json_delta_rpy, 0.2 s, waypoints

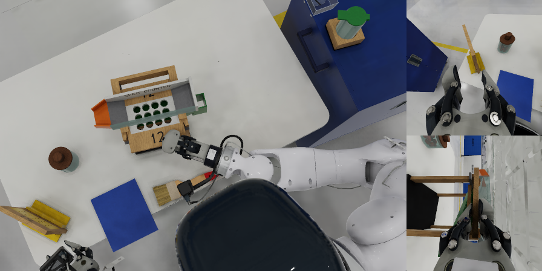R 422 -3 225, 78 63 -2, 1 1 100, 12. L 324 361 206, 84 34 -42, 30 -94 -16, 44. Camera 195 26 1299, 17 -11 -98, -52 -85 0

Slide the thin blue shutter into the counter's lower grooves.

{"right": {"position": {"x": 23.6, "y": -7.3, "z": 0.0}, "rotation": {"roll": 0.1, "pitch": -0.1, "yaw": -0.1}, "grip": 0.00}, "left": {"position": {"x": -60.1, "y": -22.0, "z": -20.0}, "rotation": {"roll": 10.6, "pitch": -4.2, "yaw": -10.6}}}
